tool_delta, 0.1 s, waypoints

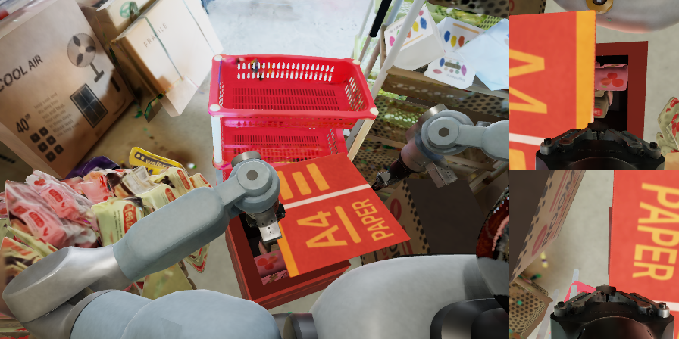R 390 739 467, -15 98 12, -90 -9 -44, 0. L 86 744 353, 20 96 20, -94 25 -25, 0. Camera 1227, 5 81 58, 100 -6 0

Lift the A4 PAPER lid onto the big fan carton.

R529450480499501496500 L517428501503500501500
